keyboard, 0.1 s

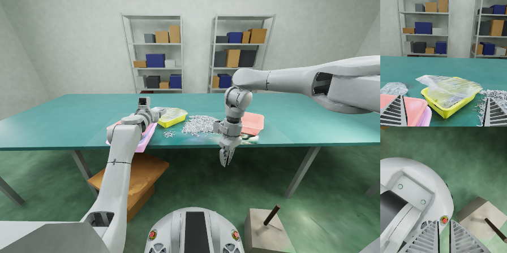R 176 502 508, 0 100 0, 82 0 58, 16. L -206 327 755, -1 22 98, 100 0 1, 119. Base. Camera 586, 0 50 87, 100 0 0

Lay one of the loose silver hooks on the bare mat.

L> x1 B 5 0 0.0
